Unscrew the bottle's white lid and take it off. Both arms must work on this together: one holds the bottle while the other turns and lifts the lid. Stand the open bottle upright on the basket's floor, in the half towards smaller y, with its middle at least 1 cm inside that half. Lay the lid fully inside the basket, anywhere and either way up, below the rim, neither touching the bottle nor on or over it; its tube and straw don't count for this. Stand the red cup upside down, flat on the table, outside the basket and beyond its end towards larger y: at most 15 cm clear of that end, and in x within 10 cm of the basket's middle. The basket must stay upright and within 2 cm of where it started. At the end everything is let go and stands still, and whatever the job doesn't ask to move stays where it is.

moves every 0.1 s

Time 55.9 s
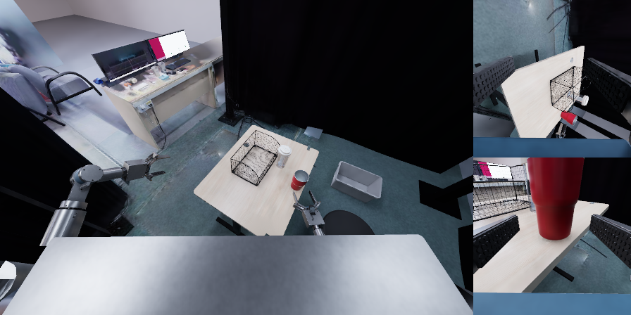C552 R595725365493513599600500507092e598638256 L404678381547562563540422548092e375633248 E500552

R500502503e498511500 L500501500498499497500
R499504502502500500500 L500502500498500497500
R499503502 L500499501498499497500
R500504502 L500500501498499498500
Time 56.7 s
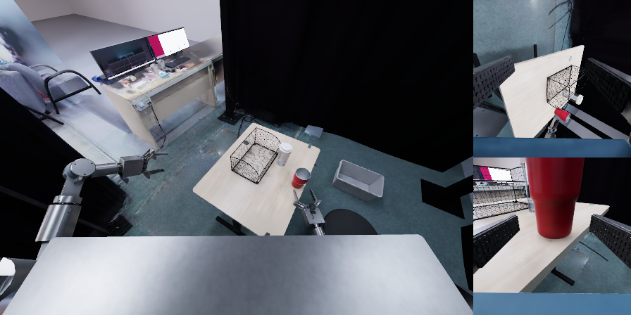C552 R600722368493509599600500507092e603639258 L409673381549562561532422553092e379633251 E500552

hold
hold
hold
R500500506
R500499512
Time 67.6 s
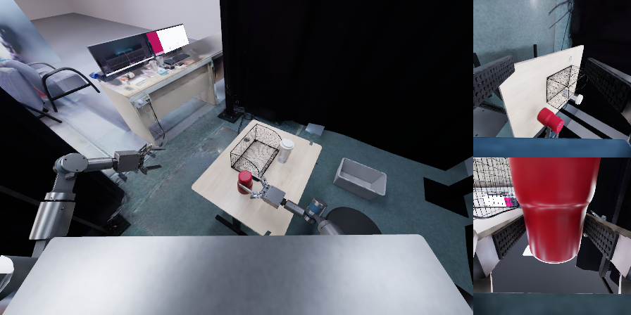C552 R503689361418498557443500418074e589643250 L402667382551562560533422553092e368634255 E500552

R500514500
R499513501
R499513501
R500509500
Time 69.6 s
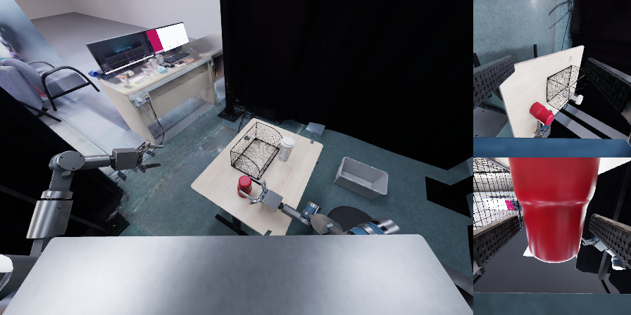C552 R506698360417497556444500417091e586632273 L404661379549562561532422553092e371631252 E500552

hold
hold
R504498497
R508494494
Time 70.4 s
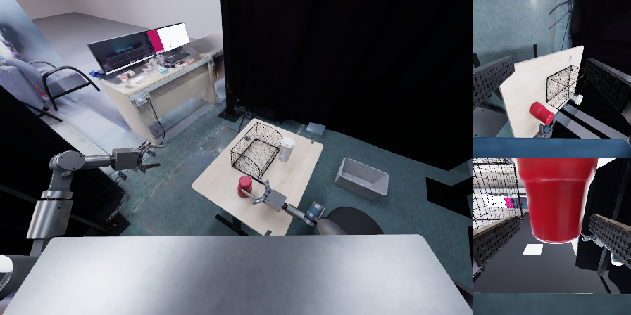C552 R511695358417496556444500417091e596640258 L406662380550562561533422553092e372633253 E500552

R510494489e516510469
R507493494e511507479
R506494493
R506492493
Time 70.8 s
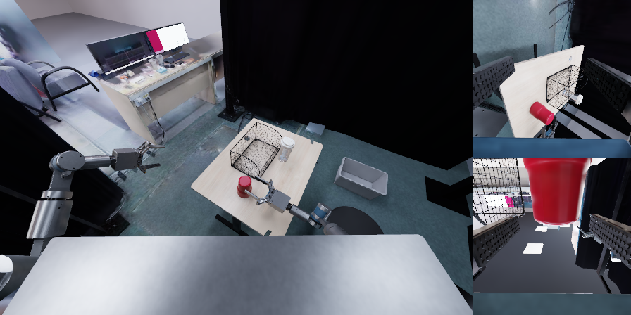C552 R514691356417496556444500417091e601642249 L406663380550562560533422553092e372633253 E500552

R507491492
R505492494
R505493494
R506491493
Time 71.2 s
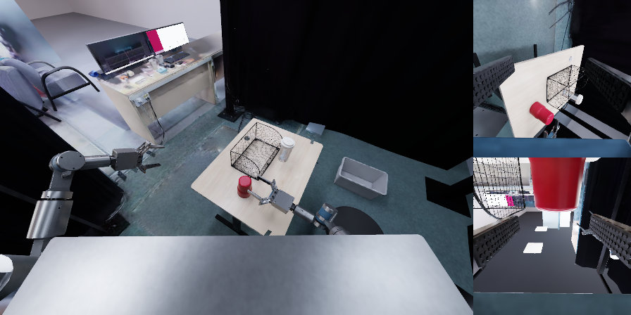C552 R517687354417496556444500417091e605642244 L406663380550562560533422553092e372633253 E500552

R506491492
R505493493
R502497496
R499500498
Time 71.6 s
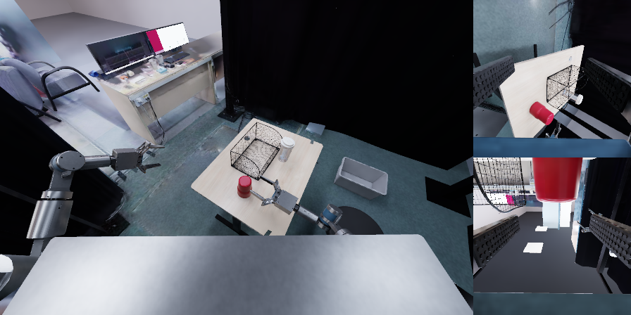C552 R520685353417496556444501417091e608642240 L406663380550562560533422553092e372633253 E500552

R498500498
R497500498
R497500498
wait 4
R502499503e501500500
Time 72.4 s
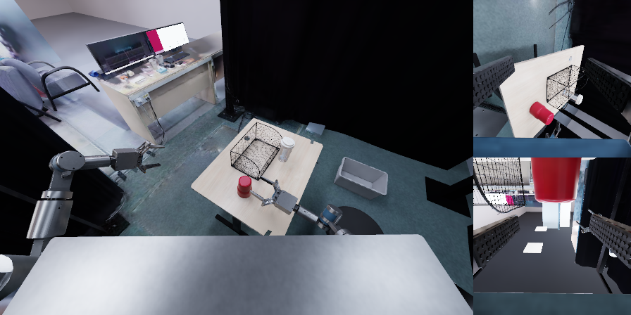C552 R520685352417496556444500417091e609642240 L406663380550562560533422553092e372633253 E500552

R509497513498504501500e502500501
R518494526497508503500e503500502
R529491536496511505500e503499504
R540490547493515507500e504499505
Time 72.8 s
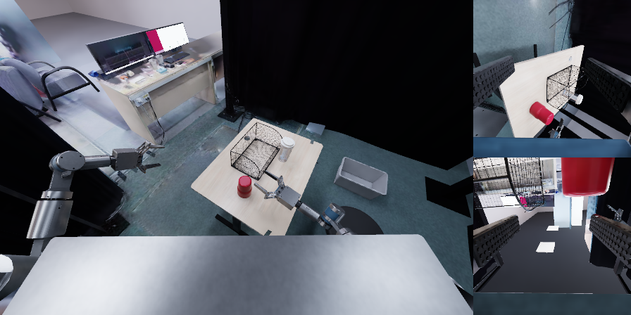C552 R529683364426496567434491426091e610642241 L406663380550562560533422553092e372633253 E500552

R550488554492518509500e505499506
R561486558491520511500e506498507
R571487559490522514500e507498508
R581488559489524517500e508497509
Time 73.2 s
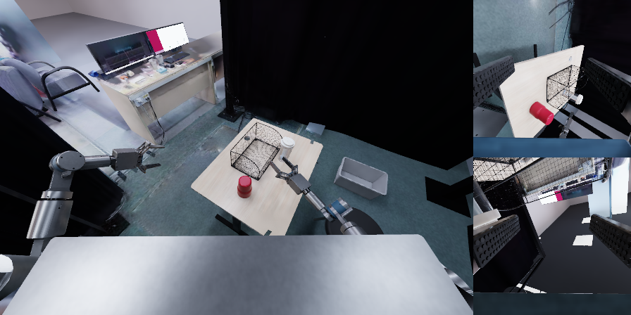C552 R557677389451496587418468453091e612641244 L406663380550562560533422553092e372633253 E500552

R587491553487524520500e508497509
R593495548486525522500e509497509
R593500540486525524500e509496510
R592506531486524528500e510496511
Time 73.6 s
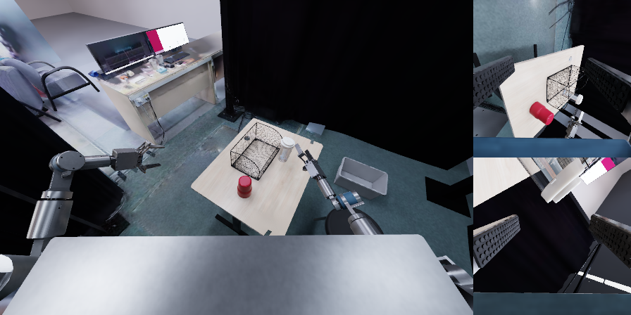C552 R596677409487506599426433495092e616639248 L406663380550562560533422553092e372633253 E500552

R587511522486524531500e510495511
R577516513486523532500e510495510
R563520506486520534500e510495510
R549522501487518537500e511494511
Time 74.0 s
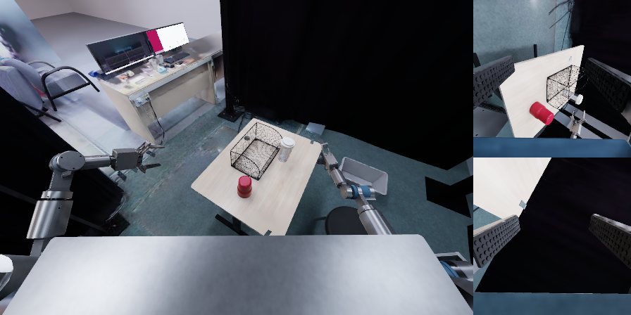C552 R627684414512528595473409530092e620637253 L406663380550562560533422553092e372633253 E500552

R534521497487517538500e511493511
R519519494487514536500e510493511
R503514493488511537500e510493510
R489506492489509537500e510493510
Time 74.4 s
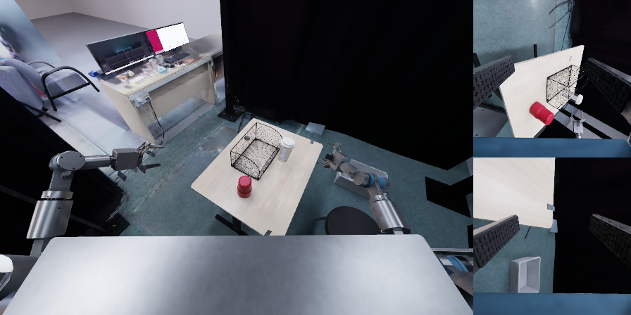C552 R633691411507552585532418548092e625634257 L406663380550562560533422553092e372633253 E500552

R477497492490506536500e510493509
R469489492491503534500e509493508
R464481491492502533500e508494508
R460475489492500530500e508494507
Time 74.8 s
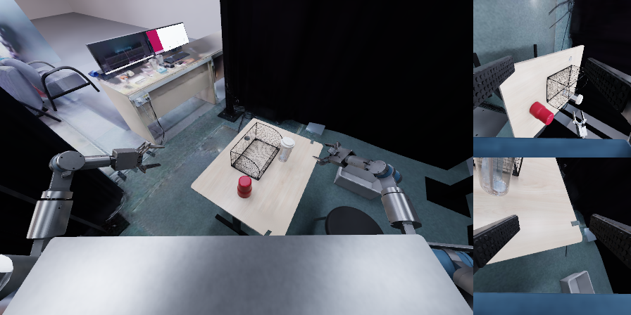C552 R619685407482561577569453554092e628631260 L406663380550562560533422553092e372633253 E500552

R460469489493498527500e508494507
R462464489495496525500e507494507
R466462488496495522500e506495506
R471465488496495519500e506495505
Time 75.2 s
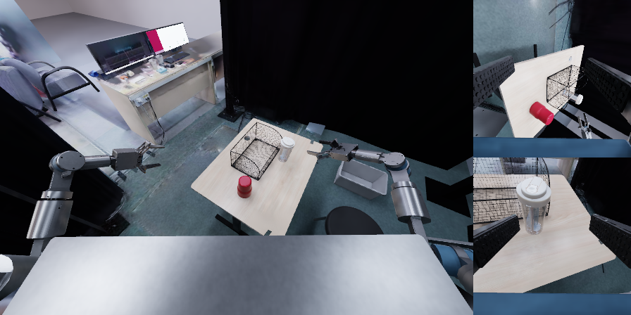C552 R605672403459557571578481560092e631629263 L406663380550562560533422553092e372633253 E500552

R476468489497496515500e505496504
R481473490498497511500e503497502
R486480492498497508500e502498502
R493489496499498505500e502498502
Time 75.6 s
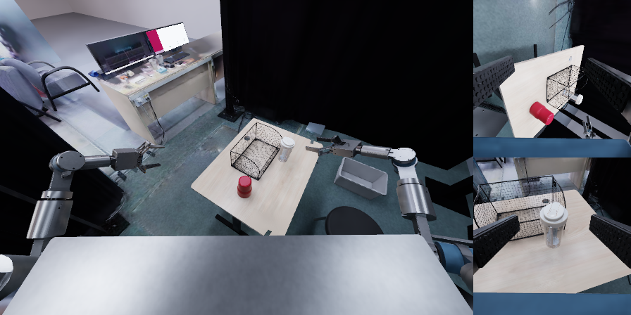C552 R596660399444551566576499565092e633627264 L406663380550562560533422553092e372633253 E500552

R498496499e501500500
hold
hold
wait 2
R499504503e498501502
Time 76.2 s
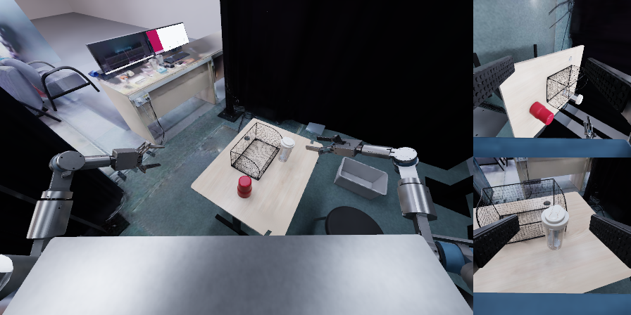C552 R596659399444550566576500565092e632627265 L406663380550562560533422553092e372633253 E500552

R496514511501501501500e492502507
R492525520502502502500e485503512
R487538525501502502500e479503518
R482546525500502501500e475502521
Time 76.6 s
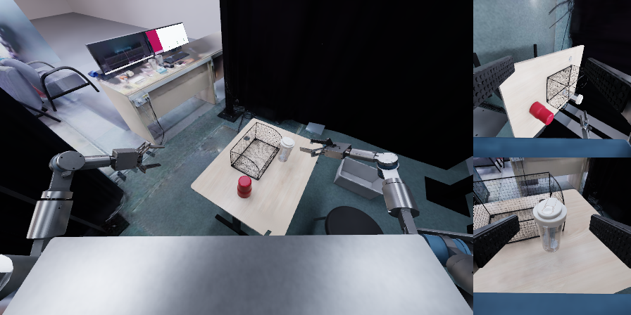C552 R594670406444548568577500564092e627628269 L406663380550562561533422553092e372633253 E500552

R480551520499503501500e474501520
R478549514498502500500e476500517
R481540509498501499500e480499514
R487524505e487500508
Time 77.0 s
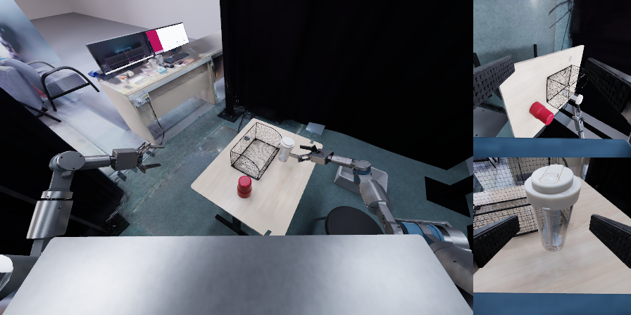C552 R585691412446550568579500562092e617628277 L406663380550562561533422553092e372633253 E500552

R494508502e495501502
R499501501
hold
hold
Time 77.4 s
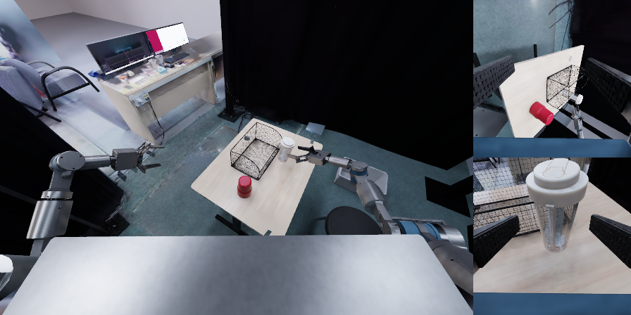C552 R583692412446550568579501562092e616628278 L406663380550562561533422553092e372633253 E500552

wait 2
R499502504
R498505508
R496505509
R494505509
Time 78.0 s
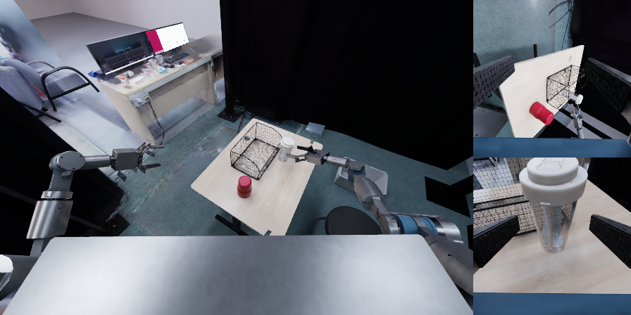C552 R583695415447550568579500562092e614625282 L406663380550562561533422553092e372633253 E500552

R494505509
R494505508
R494505508
R493505509
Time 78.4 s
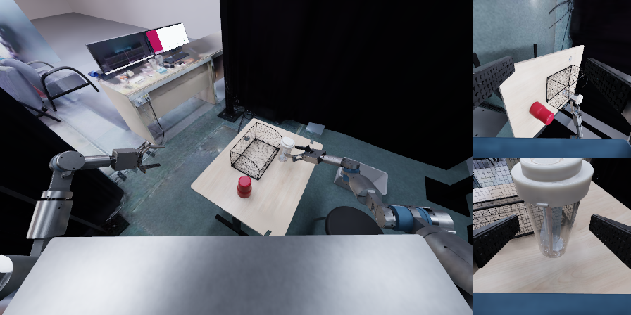C552 R580697418447550568579500562092e611621288 L406663380550562560533422553092e372633253 E500552

R493504509
R493504509
R493504509
R493504509e493475524
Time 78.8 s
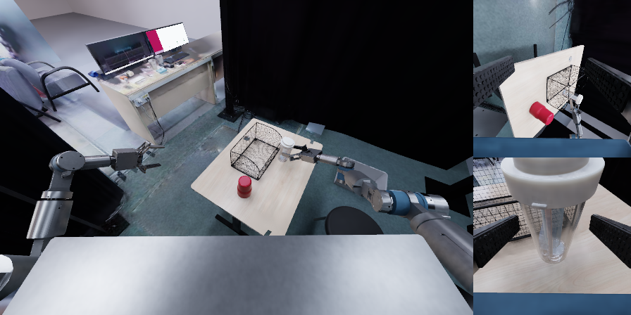C552 R578700422446550568579500562092e608614297 L406663380550562561533422553092e372633253 E500552

R494503509e495489516
R494503508
R497503504500500499460
R499502501500500499460
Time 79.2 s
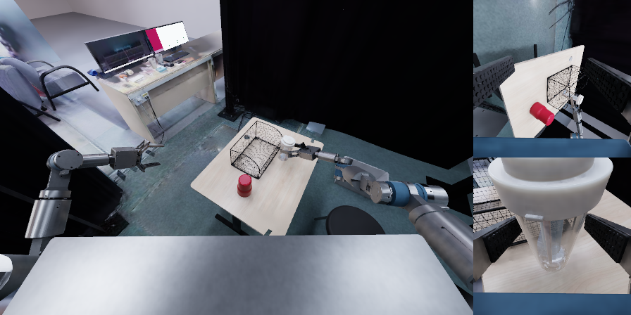C552 R576694424447550569579500561077e606606299 L405657380550562560533422553092e370629253 E500552

R500500500500500500460 L500497500
R500500500500501500460e500495502 L500497500
R499500500500500500460e499495502 L500497500
R500500499499500500460 L500498500
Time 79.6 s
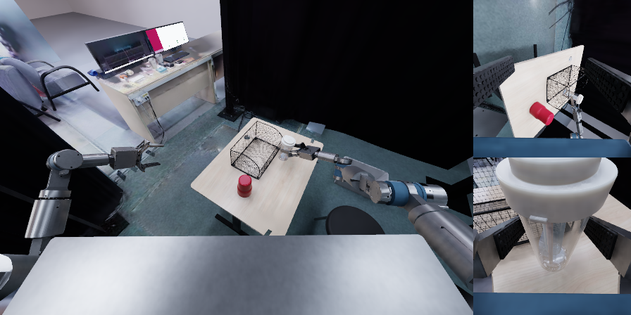C552 R574696425447550568579499562073e606608301 L404658379549562561532422553092e371630252 E500552

R500495499
R501488499
R502492494e505525476
R501496497
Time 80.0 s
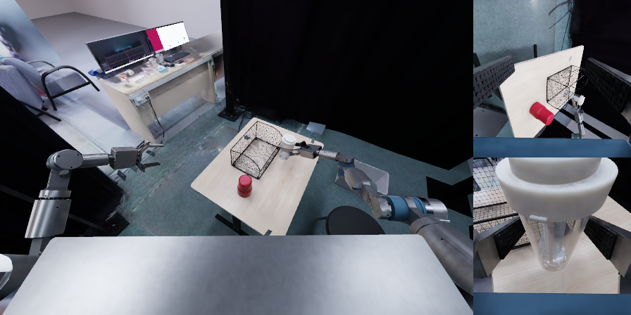C552 R574692425447551568579500562073e608616293 L404658379549562561532422553092e371630252 E500552

R501495497
R502490496
R503491494
R501495497
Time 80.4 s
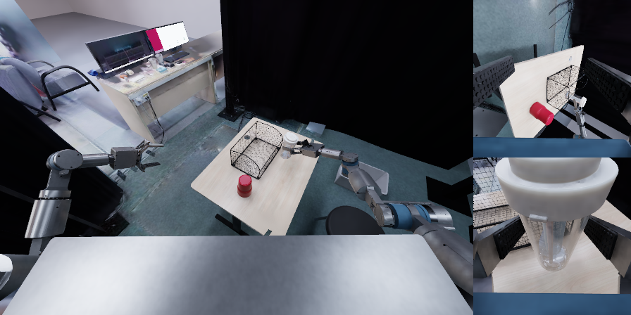C552 R576688423447551568579500562073e611620288 L404658379549562561532422553092e371630252 E500552

R501495496
R502490495
R503489495
R501495497
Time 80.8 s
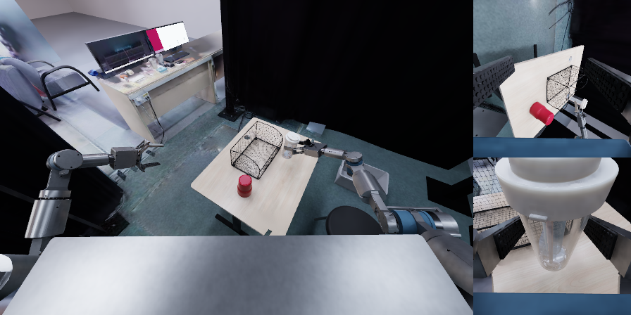C552 R577685421447551568579500562073e613622285 L404658379549562561532422553092e371630252 E500552

R500500499
hold
R498501500
R497500501
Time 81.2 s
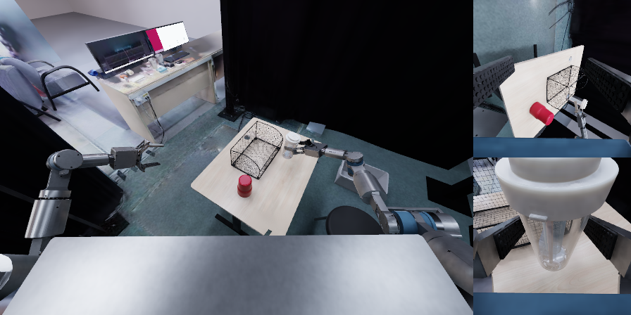C552 R577685421447551568579500562073e614622284 L404658379549562561532422553092e371630252 E500552

R498500501
hold
hold
hold
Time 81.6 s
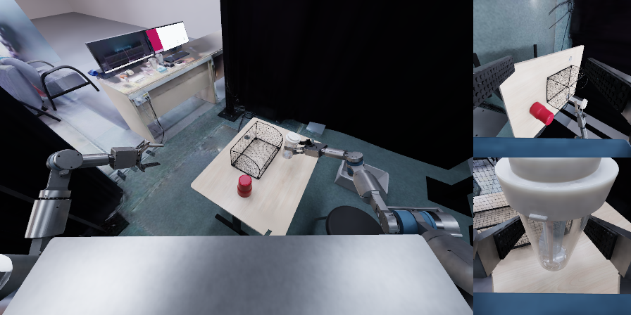C552 R577685421447551568579500562073e614622285 L404658379549562561532422553092e371630252 E500552

hold
R497495498501499501490e501501498
R488484492502495502490e505502495
R477470481503489502490e509503492
R468460468504484502490e513504488
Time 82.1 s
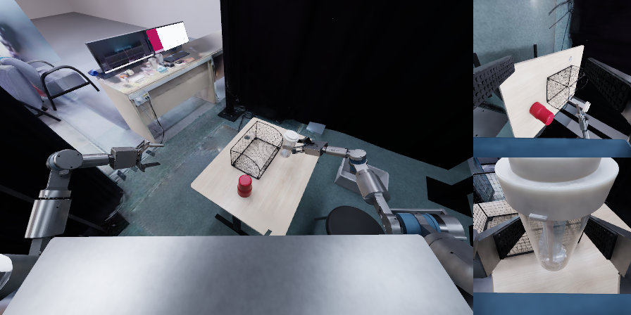C552 R570675415438547563571499571073e616623282 L404658379549562561532422553092e371630252 E500552

R459457452503480502490e517504485
R453459436501477501490e519504483
R452463422501474499490e519503482
R456472412500473498490e519503482
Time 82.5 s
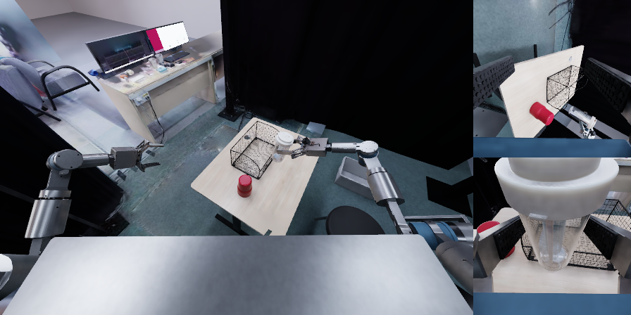C552 R550656387419544538541497591073e624625276 L404658379549562561532422553092e371630252 E500552

R465483410498476497490e517502482
R474490416497479496490e515501484
R483495433498483496490e511500489
R491497459499489498490e507500494
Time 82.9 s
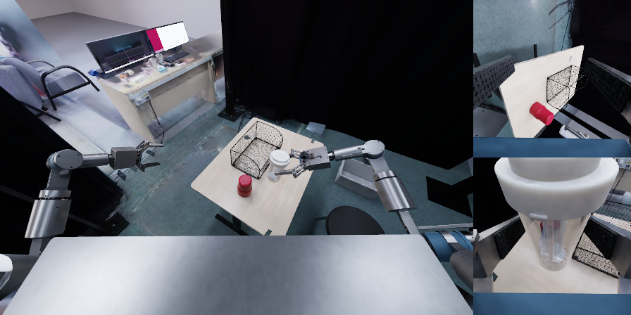C552 R541653356414549513515499599073e630625270 L404658379549562561532422553092e371630252 E500552

R498499485499496499490e503499498
R500500497
hold
hold
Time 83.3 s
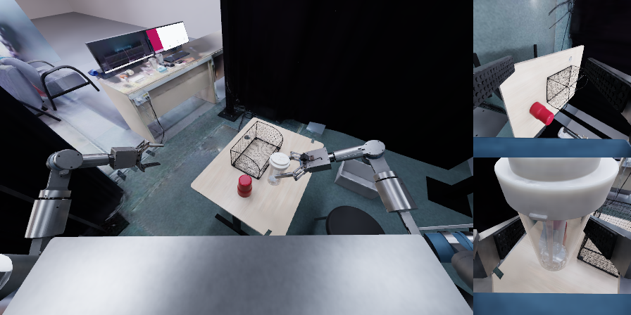C552 R540653352414550510511500599073e630625270 L404658379549562561532422553092e371630253 E500552

hold
L509499500499501497500e501500502
L535499502497503490500e504500508
L568498502493505483500e509500515
L596494498489507477500e513499522
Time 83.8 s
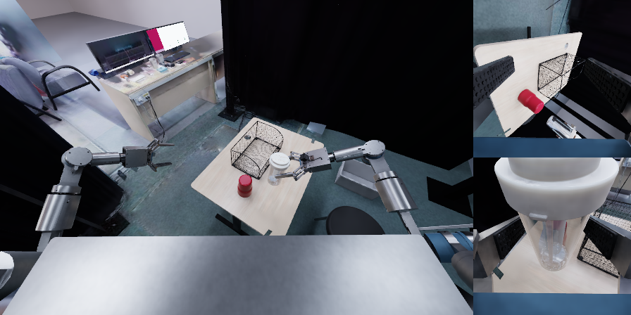C552 R540653352414550510511500599073e630625270 L424658380563556554520421558092e374630258 E500552

L615486492486509472500e516497528
L627479484481511469500e520495533
L629472476476512470500e523492537
L624469468473512472500e524490537
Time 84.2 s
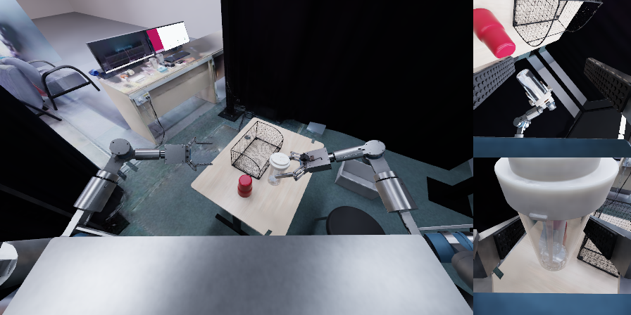C552 R540653352414550510511500599073e630625269 L472651374588536531499435576092e381629270 E500552

L614467465471511476500e525488536
L599472463470510481500e525486533
L584475466472508486500e524485531
L567481471474507490500e521485526
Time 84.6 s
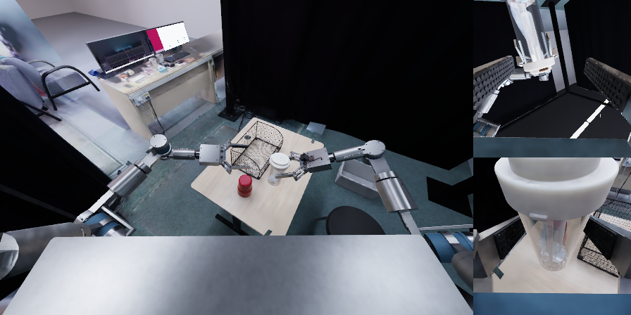C552 R540653352414550510511500599073e630625269 L519638358599513505498480598092e392622285 E500552

L552488476479506494500e519486522
L535492484484503497500e513489515
L519496491491501499500e507494508
L507499497497501499500e503497503
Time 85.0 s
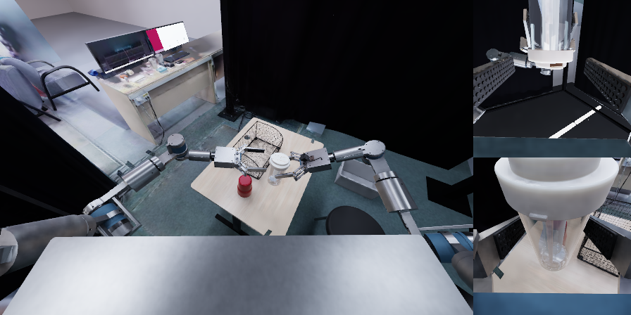C552 R540653352414550510511500599073e630625269 L532636352600509499501500600092e397618291 E500552

hold
hold
hold
hold
L506500499
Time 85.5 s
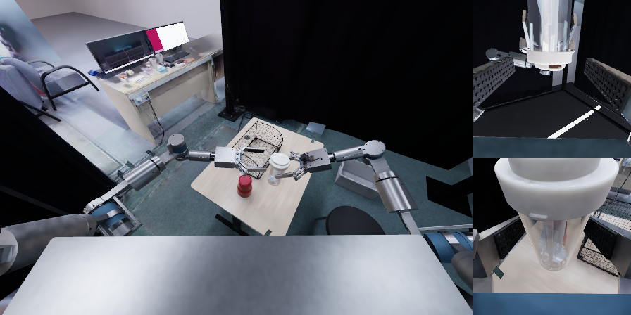C552 R540653352414550510511500599073e630625269 L533636352600508498502501600092e398618291 E500552

L512501498
L514501498
L509501499
L509500500
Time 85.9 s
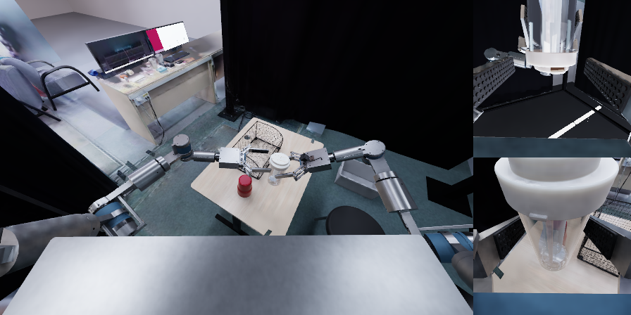C552 R540653352414550510511500599073e630625269 L537636352600508498502501600092e401618292 E500552

L512501500
L514501499
L509500499
L509500499
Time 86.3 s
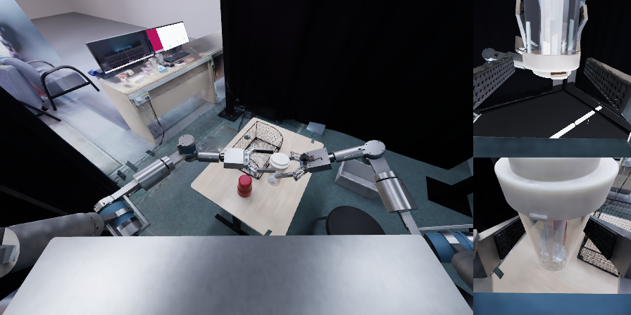C552 R540653352414550510511500599073e630625269 L542636352600508498502501600092e405618293 E500552

L513501500
L515500499
L509500499
L507500500
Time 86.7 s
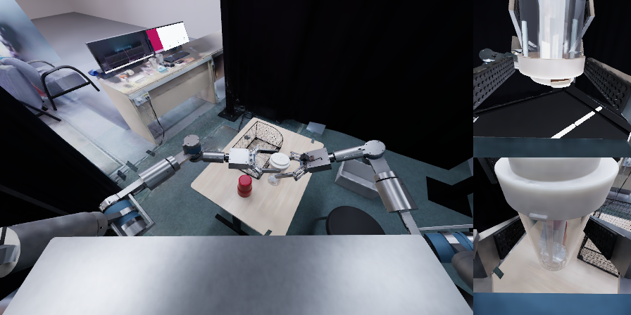C552 R540653352414550510511500599073e630625269 L546637351600508498502501600092e409617293 E500552

L508501500
L505500500500500500460
L502499500500500500460e497497503
L500499500500500500460e496497503
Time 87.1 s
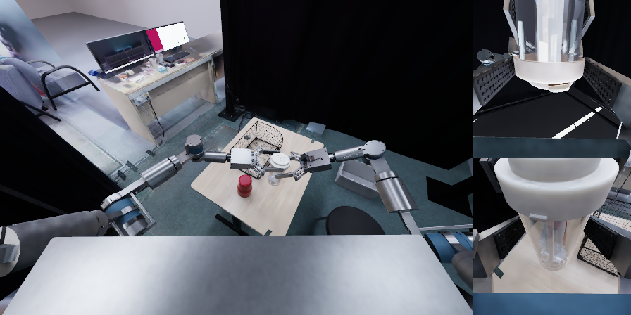C552 R540653352414550510511500599073e630625269 L548637352600508498501501600084e409616294 E500552

L499500500500500500460
L500500500500500500460
R501500501500507500490 L500500501500492500490
R501500502500514500490 L500500503500485500490
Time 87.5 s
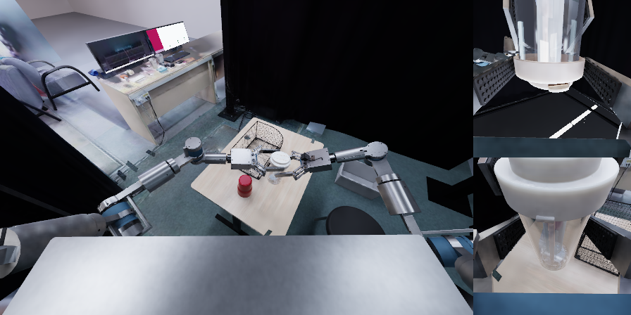C552 R540652353415550517519499598073e632626265 L549636353599508506493500600084e405618292 E500552

R501501501500515500490 L500500502500484500490
R501500502500516500490 L499502501500483501490
R501502501500515500490 L498502502501483501490
R502500502501515500490 L498502501502484500490e483481508
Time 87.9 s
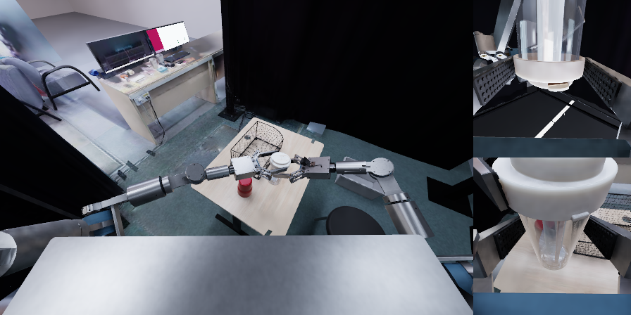C552 R541653354421550536542500591073e634629251 L548637354595508531469501595084e395620289 E500552

R502501500500515500490 L497501502502484500490e498493496
R502500500500516500490 L498500501499483501490
R501500500499516500490e497508474 L499501501496482501490e511521481
R502501500500515500490e495513478 L499504500495481501490e519536467
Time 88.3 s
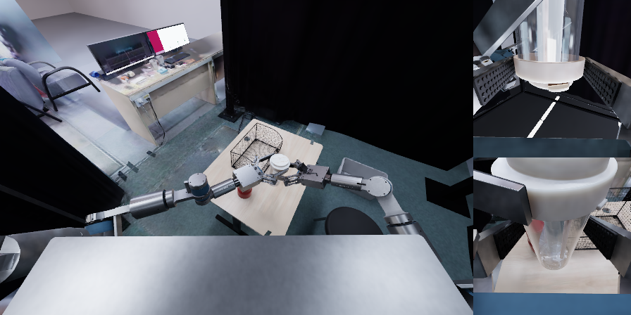C552 R542658354432550554562500578073e632634237 L549641354585508552448498585084e398627284 E500552

R502504501501515499490 L499505499496482500490
R502500502500516499490 L499503500497483499490
R501500501501509500490 L498497500499490500490
L500489498e509507486
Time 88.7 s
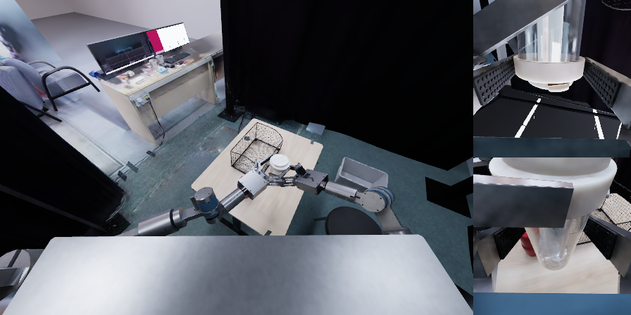C552 R543657354442550565575500566073e627636229 L549640354574509567433499574084e408636270 E500552

L500488500e505505490
L500491500
L501490499
L500488499
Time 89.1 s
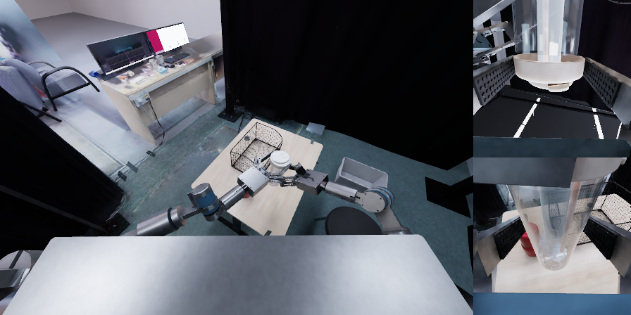C552 R543657354442550565575500566073e627636229 L548635355573509568432500573084e409637268 E500552

L500487499e504504494
L500491500e507506488
L501492498
L501488499
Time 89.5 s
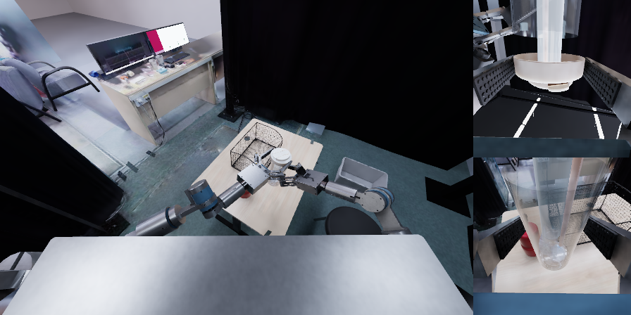C552 R543657354443550565575500566073e627636229 L548630355573510568432500573084e411637267 E500552

L501488499
L500491499e505503495
L500490499e506504493
L501489498
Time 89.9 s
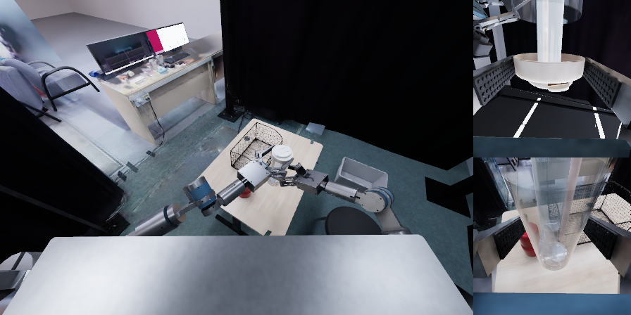C552 R543657354442550565575500566073e627636229 L548626355573510567432500574084e412637266 E500552

L501487499
L501489499
L500490499
L500488499
